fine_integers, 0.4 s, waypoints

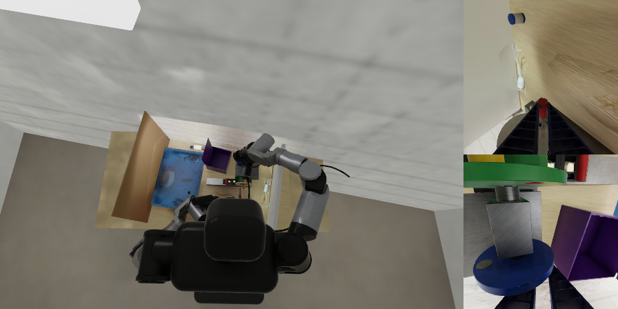R 434 -53 85, 1 28 -96, 1 96 28, 17. L 223 -55 64, 20 -70 -69, 1 70 -71, 13. Camera 66 -12 1362, 30 0 -95, 2 -100 1
43379,-5284,8543,225,31038,4473,1687,22332,-5517,6376,-984,27249,-11360,1257

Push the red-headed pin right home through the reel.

43297,-6594,6720,232,31160,4129,0,22325,-5520,6374,-982,27250,-11362,0
